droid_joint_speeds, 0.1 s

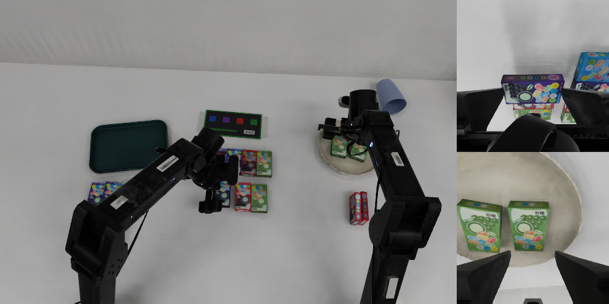R joints 0 128 115 -50 3 8, 546 -313 49, 43 -5 -90, 15 99 2, 60. L joints -30 114 93 -56 17 59, 348 42 45, 1 -36 -93, 100 -1 1, 81. Camera 18 18 883, 48 1 -88, 4 -100 1

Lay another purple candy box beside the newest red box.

[0.01, 0.00, -0.01, 0.01, 0.00, 0.00, 0.33, 0.00, -0.01, 0.00, 0.00, -0.01, 0.00, 0.14]
